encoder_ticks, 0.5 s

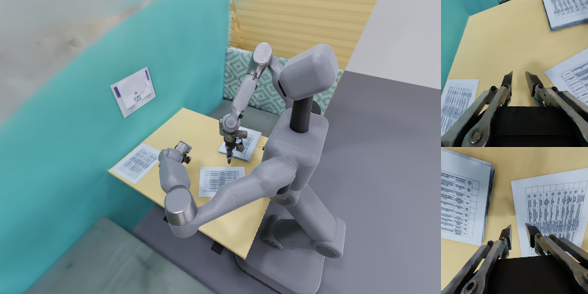R joints -117 -75 74 118 -6 25 -41, 313 -36 65, 0 0 -100, -46 89 0, 31. L joints -30 -37 77 -95 -45 8 36, 533 84 100, 24 -65 -72, -96 -4 -28, 28. Camera -23 672 991, 34 -61 -72, -87 -49 0
722,1200,2895,3389,1977,2328,1582,31,1706,1627,2923,967,1539,2139,2457,28

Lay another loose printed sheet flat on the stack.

695,1206,2919,3385,1966,2331,1556,30,1722,1627,2903,979,1551,2140,2466,28
